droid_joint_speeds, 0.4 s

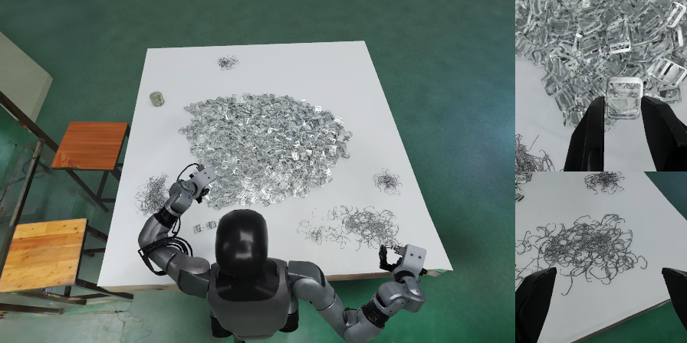R joints 26 -37 -90 -21 19 70 70, 81 -442 167, 78 -25 -58, -34 -94 -4, 82. L joints -65 65 -29 -16 -30 78 -42, 339 163 107, 47 -28 -84, -76 -61 -22, 26. Camera -121 -19 1038, 49 -1 -87, -2 -100 0

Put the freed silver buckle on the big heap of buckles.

[0.00, 0.00, 0.00, 0.00, 0.00, 0.00, 0.00, 0.00, -0.19, -0.88, -0.01, 0.93, 0.39, -0.39, 0.61, 0.82]
